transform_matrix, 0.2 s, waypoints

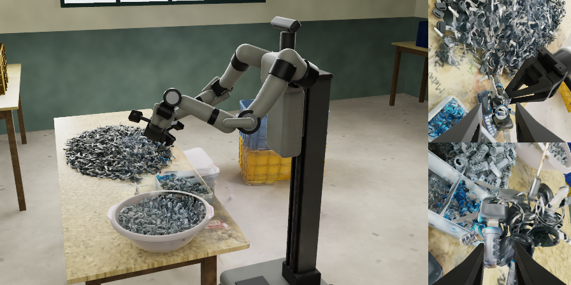R 467 -153 126, 20 88 -43, 73 16 66, 25. L 536 -60 236, 6 -78 -62, -56 -54 63, 27. Camera 919 1699 856, -32 -88 -34, -94 34 0
right matrix: -0.652 0.730 0.204 0.467 0.453 0.159 0.877 -0.153 0.608 0.664 -0.434 0.126; gripper: 0.025
left matrix: 0.825 -0.563 0.057 0.536 -0.313 -0.538 -0.783 -0.060 0.471 0.628 -0.619 0.236; gripper: 0.027

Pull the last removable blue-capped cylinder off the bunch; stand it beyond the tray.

right matrix: -0.651 0.732 0.204 0.467 0.453 0.159 0.877 -0.153 0.609 0.663 -0.435 0.126; gripper: 0.000
left matrix: 0.827 -0.560 0.053 0.529 -0.313 -0.538 -0.783 -0.068 0.467 0.631 -0.620 0.226; gripper: 0.028
